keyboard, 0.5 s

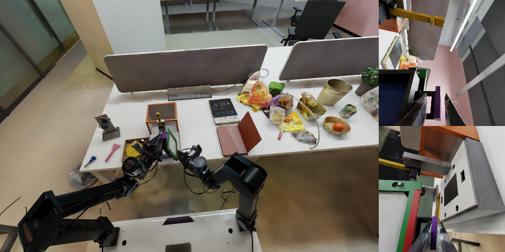R -86 725 418, -68 17 71, 26 96 2, 6. L -155 571 412, 38 -11 92, -25 -97 -1, 23. Camera 831, -3 77 64, 100 3 0

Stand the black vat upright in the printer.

R> x6 L> x23
